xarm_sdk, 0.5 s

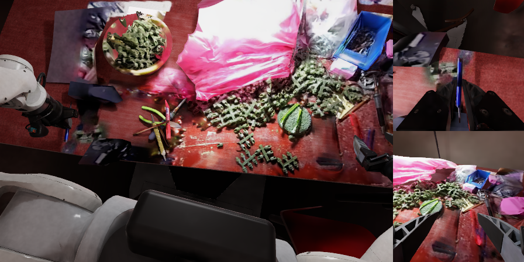R 352 -409 159, 76 29 -58, 38 -93 2, 80. L 194 458 64, -13 -3 -99, -24 97 0, 9. Camera 95 13 810, 24 6 -97, 25 -97 0
right.set_servo_cartesian([352.1, -408.7, 159.5, 177.8, -54.5, 23.9])
right.set_gripper_position(850)
left.set_servo_cartesian([193.9, 457.6, 64.5, -179.9, -7.7, -166.3])
left.set_gripper_position(101)

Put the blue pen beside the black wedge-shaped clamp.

right.set_gripper_position(843)
left.set_servo_cartesian([187.5, 474.0, 22.3, -179.9, -8.2, -174.4])
left.set_gripper_position(0)
